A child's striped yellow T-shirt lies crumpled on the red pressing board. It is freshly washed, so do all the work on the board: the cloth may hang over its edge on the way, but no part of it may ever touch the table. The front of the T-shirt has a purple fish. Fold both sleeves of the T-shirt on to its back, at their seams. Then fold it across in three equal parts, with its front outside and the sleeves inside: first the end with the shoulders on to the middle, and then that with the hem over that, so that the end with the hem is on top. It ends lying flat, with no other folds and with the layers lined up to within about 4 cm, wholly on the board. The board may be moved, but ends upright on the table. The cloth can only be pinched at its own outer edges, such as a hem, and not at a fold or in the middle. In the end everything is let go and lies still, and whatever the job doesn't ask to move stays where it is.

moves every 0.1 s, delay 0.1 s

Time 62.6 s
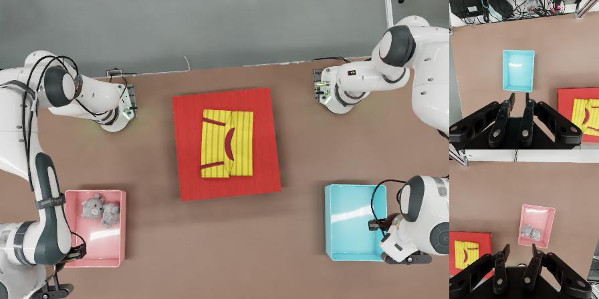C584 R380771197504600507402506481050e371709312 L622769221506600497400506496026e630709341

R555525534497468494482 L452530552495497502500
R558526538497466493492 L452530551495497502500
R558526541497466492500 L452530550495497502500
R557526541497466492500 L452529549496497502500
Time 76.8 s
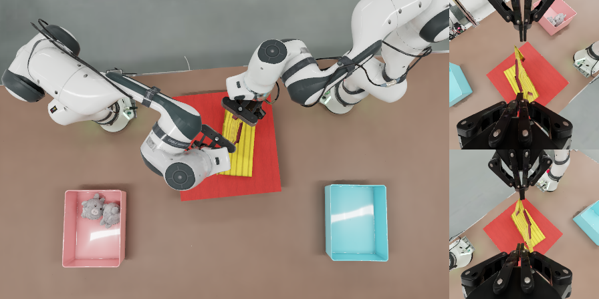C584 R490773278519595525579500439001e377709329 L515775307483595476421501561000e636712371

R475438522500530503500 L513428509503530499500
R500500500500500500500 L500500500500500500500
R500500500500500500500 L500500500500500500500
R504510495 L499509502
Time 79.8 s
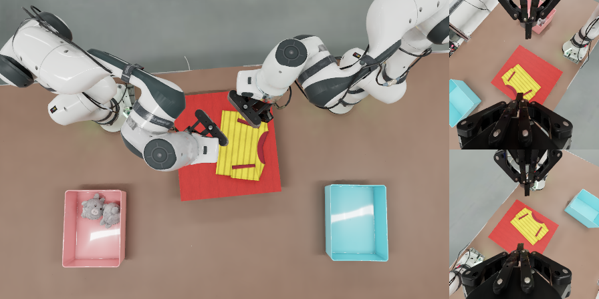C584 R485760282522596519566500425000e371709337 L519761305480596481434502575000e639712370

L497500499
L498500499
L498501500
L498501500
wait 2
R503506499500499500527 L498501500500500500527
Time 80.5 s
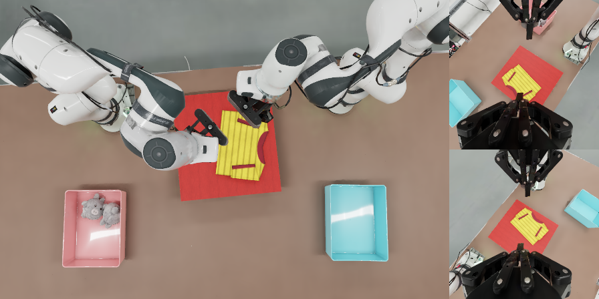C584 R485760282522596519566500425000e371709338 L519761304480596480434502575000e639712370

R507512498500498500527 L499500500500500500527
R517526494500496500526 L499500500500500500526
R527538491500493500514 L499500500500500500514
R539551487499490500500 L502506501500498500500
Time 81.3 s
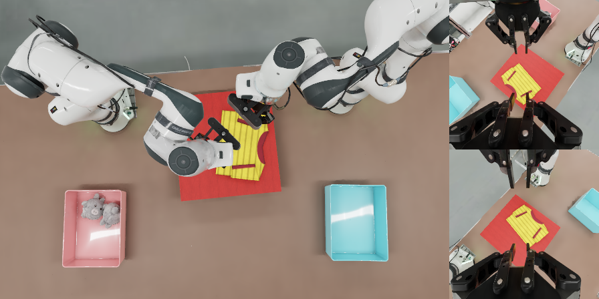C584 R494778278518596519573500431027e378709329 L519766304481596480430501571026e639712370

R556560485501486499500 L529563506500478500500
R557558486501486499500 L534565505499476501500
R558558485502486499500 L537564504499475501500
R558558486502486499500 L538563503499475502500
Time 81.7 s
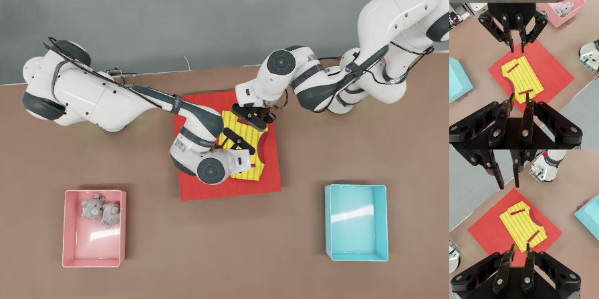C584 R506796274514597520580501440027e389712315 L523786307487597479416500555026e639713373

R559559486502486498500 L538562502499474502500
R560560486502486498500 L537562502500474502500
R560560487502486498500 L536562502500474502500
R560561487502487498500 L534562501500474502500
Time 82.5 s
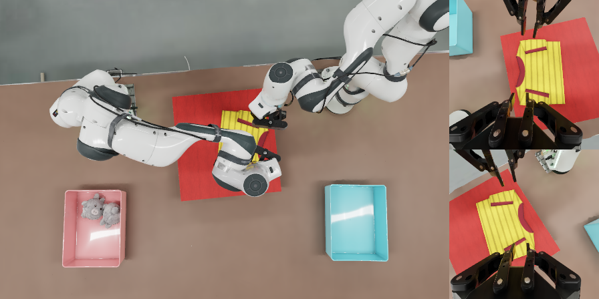C584 R530830267506598521592503461027e414731291 L540826311498597476400500509026e637715380

R537535492502493498500 L516533497502485502500
R525522495502495499500 L508519498502490502500
R517511498502496499500 L504509498502493501500
R511506499502497499500 L501504497502495501500
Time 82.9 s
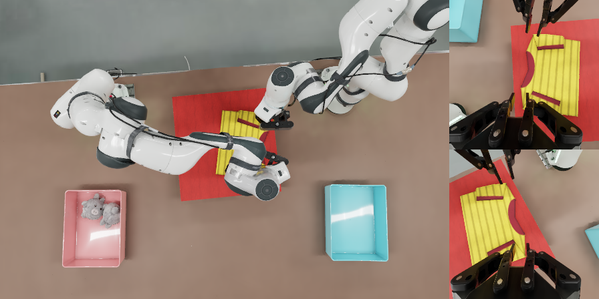C584 R539840264506597522594502466027e422741286 L545836311501597475400500496026e634715381

R508504500501497499500 L501501497502496501500
R507505501 L500501497502497501500
R506507502 L500501497502497501500
R506507502 L500500497
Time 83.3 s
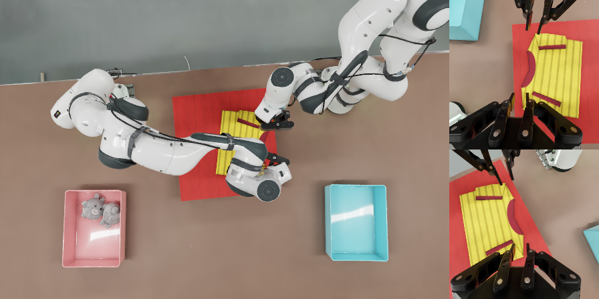C584 R539839264506597522594502467027e423742286 L545837311501597476400499494026e634715381

R505507501 L500499498
R504505500 L499498499
R502502499 L499498500
hold
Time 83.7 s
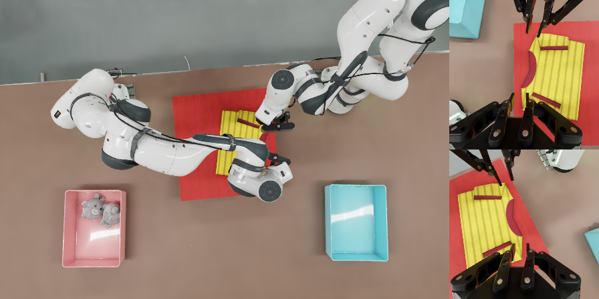C584 R541841264506597523595502468027e424744285 L545837310501597477400499492026e633715381

R499497500
R499497501
R498498501
R498498502
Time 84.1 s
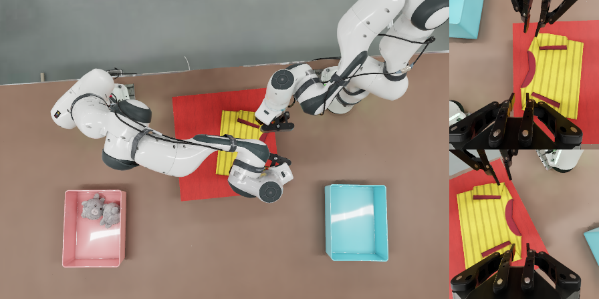C584 R541841264506597523595502468027e425744285 L545837310500597477400499493026e633716381

R498499501
R498499501
R498499501
R498499501
R498499501
R498499501
R498499501
R498499501
R498499500
R498499500
R498499500
R498500500
R498500500
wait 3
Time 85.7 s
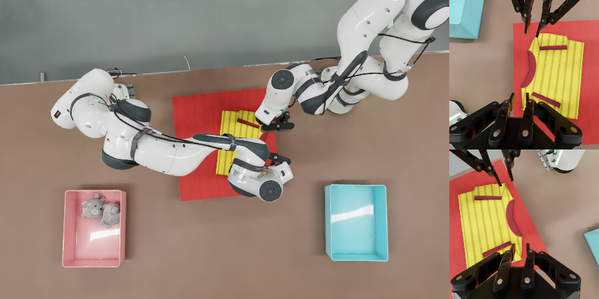C584 R541841265506597523595502469027e425744286 L545837310501597477400499493026e633716381

hold
hold
hold
hold
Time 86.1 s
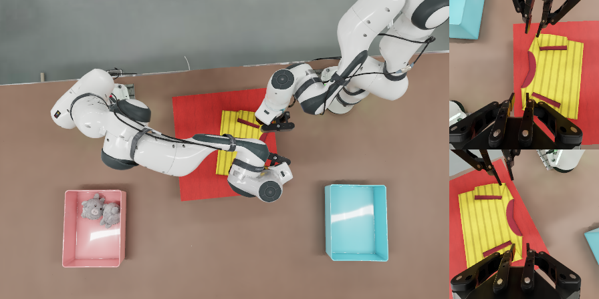C584 R540841264506597523595502468027e424744285 L545837310501597477400499493026e633716381

hold
R500504501 L500505501
R500507501 L501509502
R498515503 L501520504501499500500
R498521503499499500500 L501530504
R498526503 L500536504501497501500
R500527502 L498539504502497501500
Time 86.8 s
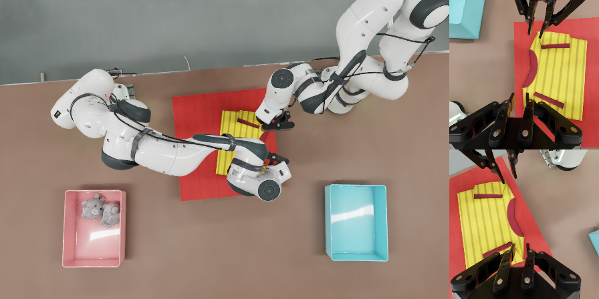C584 R539844265505597523595503469027e424744285 L547840311502597475400500493026e632716382

R502525500 L495536505503497501500
R504523498 L493531504504498501500
R506520497 L492525504503499502500
R507519496 L492521503503500502500
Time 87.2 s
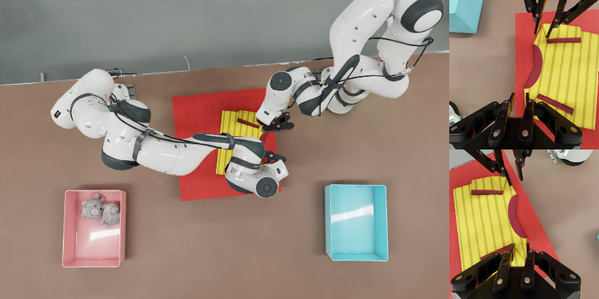C584 R537849266504597522595503469027e424744285 L548848311503597476400501491026e626715379

R508517496 L493519503
R508517496 L494517502
R508517497 L494517503
R508516497 L494517503
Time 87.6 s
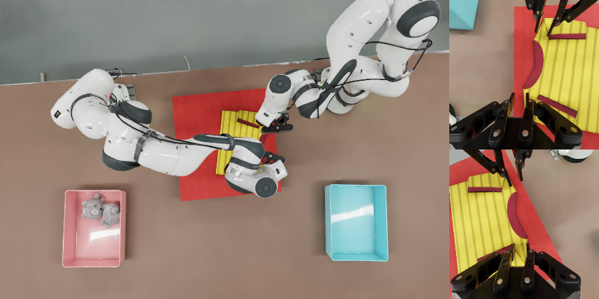C584 R537852266504597522595503469027e425745285 L547851311503597477400501491026e623714375

R508515497 L493515503
R509514497 L493514504
R509512497 L493511504
R508511497 L493510504
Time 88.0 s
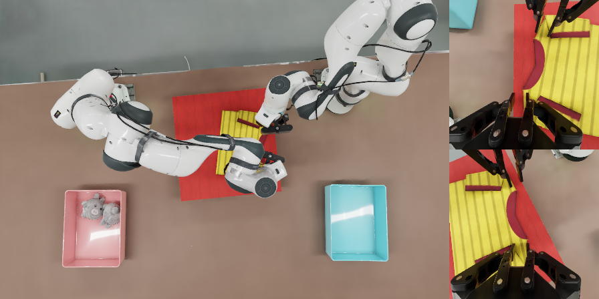C584 R537854266504597522595503469027e425745284 L548853311503597477400501491026e622713374

R508511497 L493508504
R508511497 L493508504
R507511497 L493508504
R506508498 L493508504
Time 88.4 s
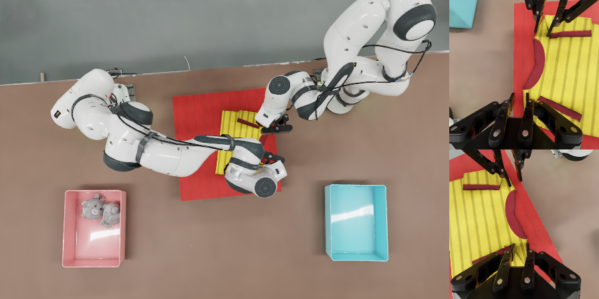C584 R538855266505597522595503469027e425746284 L547853311503597477400501491026e621713373

R505506498 L494508505
R505506498 L496507504
R505506498 L498504503
R505506498 L499502502
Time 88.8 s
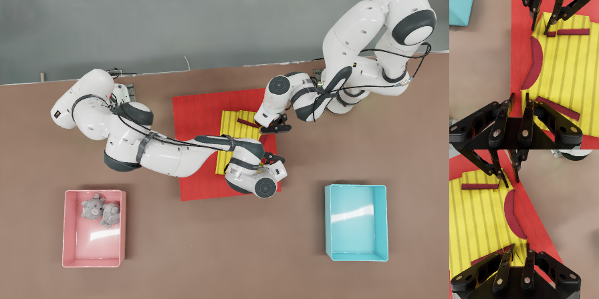C584 R538855266505597522595502469027e426746284 L546855311501597477400498491026e620712370

R505506498 L501502504
R505506498 L501502504
R505506499 L501502504
R504506499 L501502504
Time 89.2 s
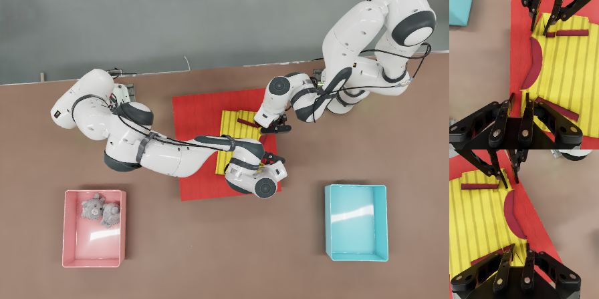C584 R538855266505597522595502469027e426746284 L546855311500597477400498491026e620712369

R504506499 L501502504
R504506499 L501502504
R504506499 L501502504
R504506499 L501502504
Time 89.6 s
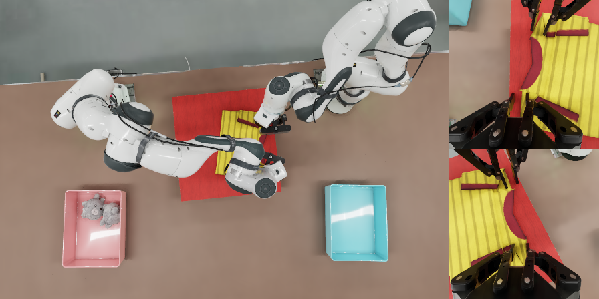C584 R538855266505597522595502469027e426746284 L546855311500597477400498491026e620712369

R504506499 L501502504
R504506499 L501502504
R504506499 L501502504
R504502499 L501499504
R504498499 L501495504
R504498499 L501495504
R504498499 L501495504
R504499499 L501496504
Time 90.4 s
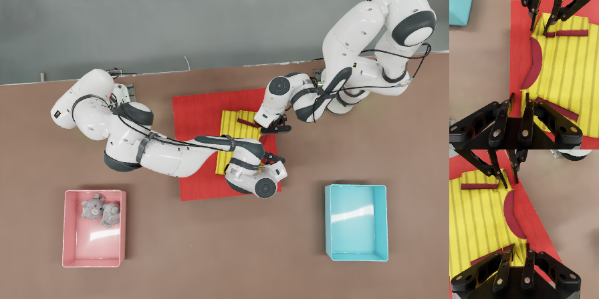C584 R538855266505597522595502469027e426746284 L546855311500597477400498491026e620712369

R504499499 L501496504
R504499499 L501496504
R503499500 L500496503
L500497501
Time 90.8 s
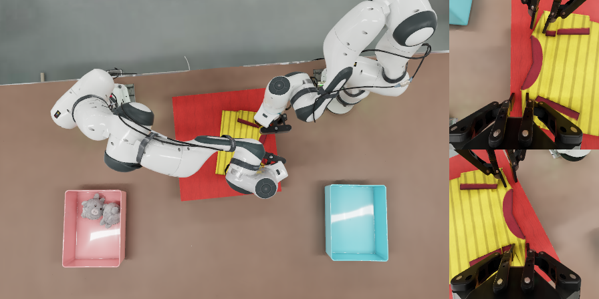C584 R539855265506597522595502469027e426747284 L546854312501598478400499491026e621712369

L499497499
R498499500 L500498498
R497499500 L500498498
R498499500 L501498498
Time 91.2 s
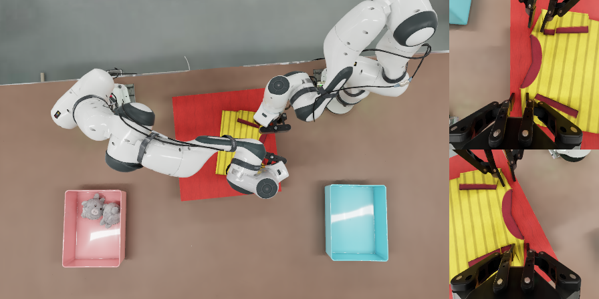C584 R539855265505597522595502469027e426747284 L546854313501598479400499491026e621712369

L501498498
L501498497
L501498497
L501498497
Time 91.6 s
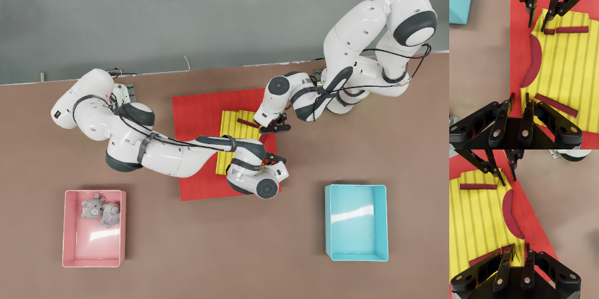C584 R539855265505597522595502469027e426747284 L546854313501598479400499491026e621712369

L501499498
hold
hold
hold
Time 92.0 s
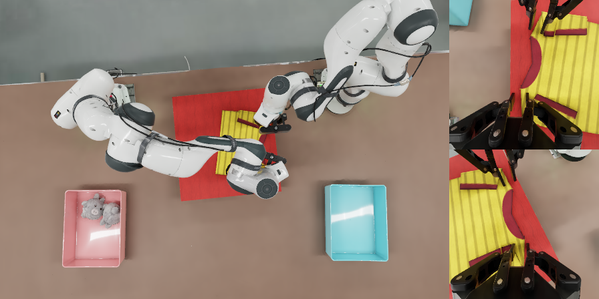C584 R539855265505597522595502469027e426747284 L546853312501598478400499491026e621712370

hold
hold
hold
hold
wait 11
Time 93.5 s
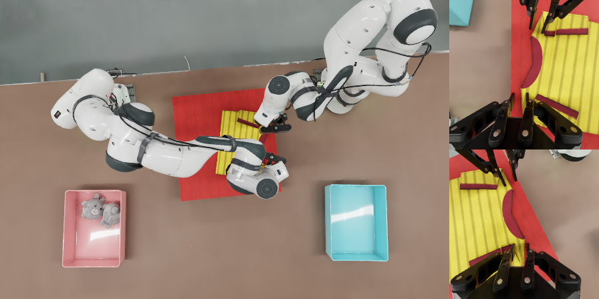C584 R539855265505597522595502469027e426747284 L546854312502598478400500491026e621712370

hold
hold
hold
hold
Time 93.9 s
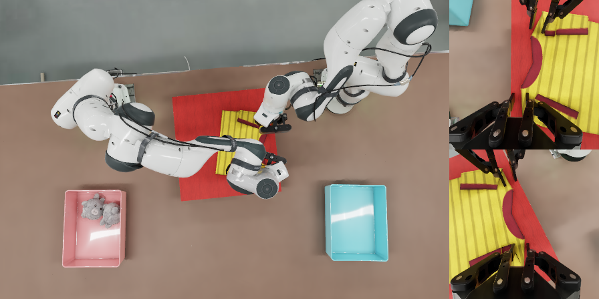C584 R539855265505597522595502469027e426747284 L546854312502598478400500491026e621712370

hold
hold
hold
hold
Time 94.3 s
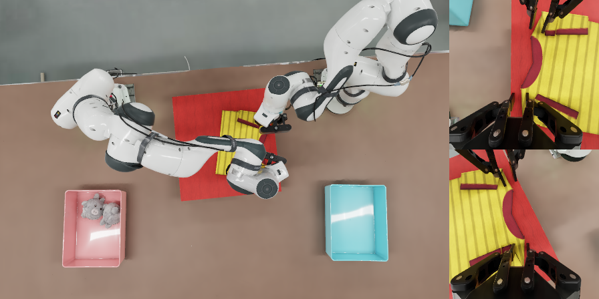C584 R539855265505597522595502469027e426747284 L546854312502598478400500491026e621712370

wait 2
R499501501 L499501500
L500502500
L500502500
L500502500
R500501500500500500473 L500502500500500500473
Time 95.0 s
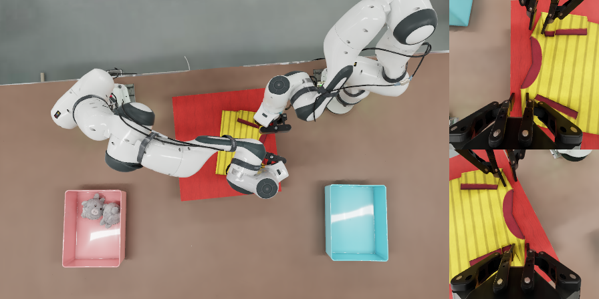C584 R539855266505597522595502469027e426747284 L546854312501598478400499491026e621713370

R500501500500500500473 L500502501500500500473
R500501499500500500474 L501502501500500500474
R500501500500500500489 L501502501500500500488
R500501500500500500489 L501501501500499500488
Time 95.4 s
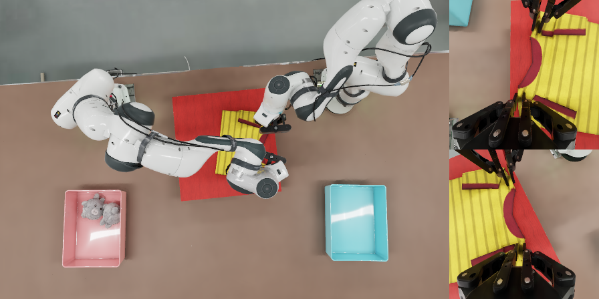C584 R539855266505597522595502470011e426747284 L546854312501598478400499491011e621713370

R500501499500500500489 L500501501500499500489
hold
hold
hold
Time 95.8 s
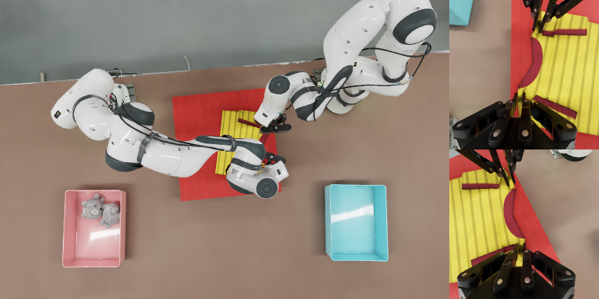C584 R539855266505597522595502470011e426747284 L546854312501597478400499491011e621713370

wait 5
R500497500 L499497500
R500494500502500499490 L499494500499501499490
R498486501504499499490 L497486500497502499490
R497478501506498498490 L495477500494503499490
R494468502508498498490 L493466501492504499490
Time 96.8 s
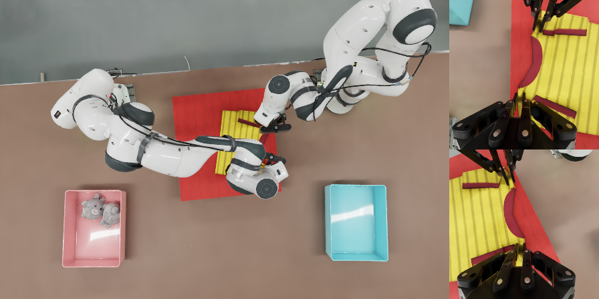C584 R538854265505597523595502470011e426747284 L545854312501597478400499491011e621713371

R493459503510497497490 L493457500490504499490
R491453504510496497490 L491448498490505499490
R489450505509496497490 L489444498490505499490
R487448507507496497490 L486441499492506499490
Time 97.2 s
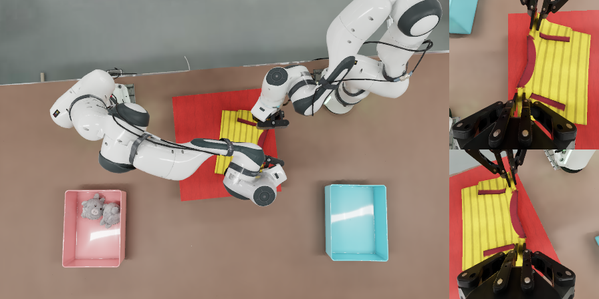C584 R535844265505595529597503474011e422742283 L541844313500596471400498494011e627715378

R484447508506495498490 L484440500494507499490
R481446510505494498490 L483440500496507499490
R479446511505494498490 L483440501497507499490
R479450510504495498490 L485444502498507498490
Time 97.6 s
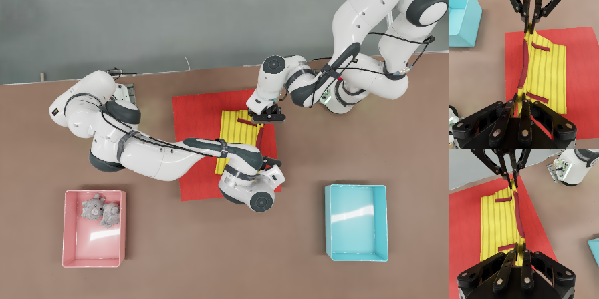C584 R531831265504594532598503479012e417737284 L536831312498594467400498499011e632717384

R479454509504495498490 L486448503498507498490
R483464508503496498490 L491458503498506498490
R487472507503497498490 L495467503499506498490
R493483507503499499490 L500477503499504498490
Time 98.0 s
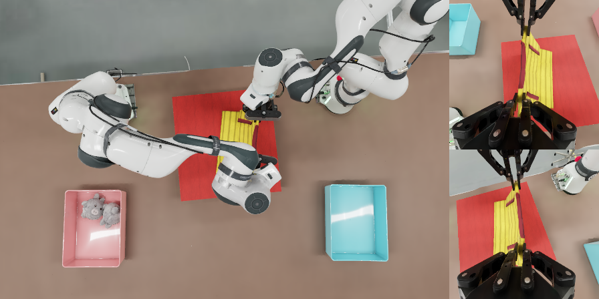C584 R526819266503594534599502484012e412732286 L530819312497594465400498503011e633718386

R496490506503500499490 L504484503499503498490
R499493506503500499490 L506488503499503498490
R500494505504500498490 L506489503500503498490
R500493505503500498490 L506489503500503498490
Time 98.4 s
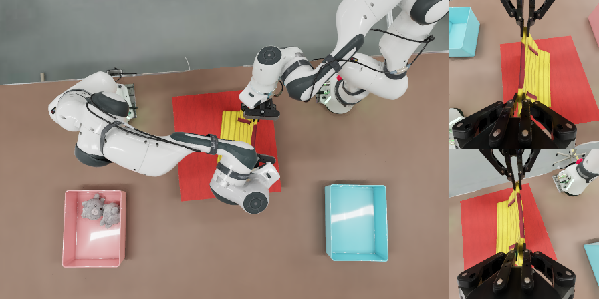C584 R524817267502594534599503485012e411730287 L529817312496594465400498505011e634718386

R500493504503500498490 L506489503500502498490
R500494503 L505490503
R500495502 L503492502
R499497502 L502495501
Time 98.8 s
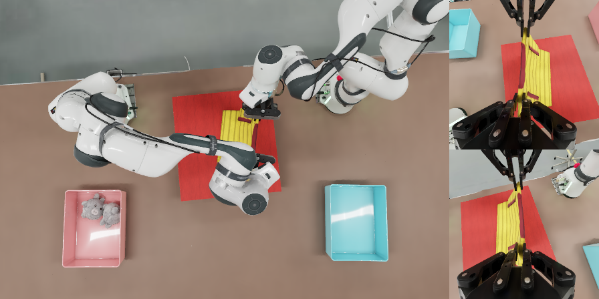C584 R525816267504593536599502485012e411730287 L530815313497594465400499506011e635718386

R499499501
hold
L500503499
L500503499
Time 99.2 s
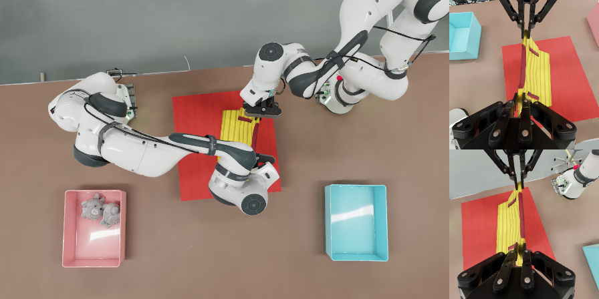C584 R524815268504593536599502485012e410730287 L531813313497593464400500507011e636719387

L500503499
L500503500
L500503500
L500503500
L499503500
L499502500
L498502500
L498502500
L498502500
L498501500
L498501500
L498501500
L498501500
L497500500
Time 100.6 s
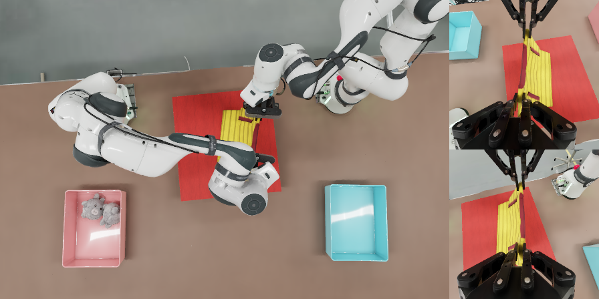C584 R524815268504593536599502485012e410730287 L531814313498594465400500506011e636719387

L497500500
L497499500
L498499501
L498499501
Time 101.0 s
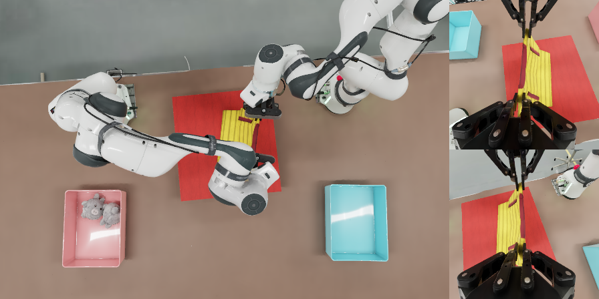C584 R524815268504593536599502485012e410730287 L531814313498594465400500506011e636718387

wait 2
R500495500 L498495501500501500490
R498490500 L498490501
R495478501499501500490 L497479500501503500490
R492467501499502500490 L498469500501504499490
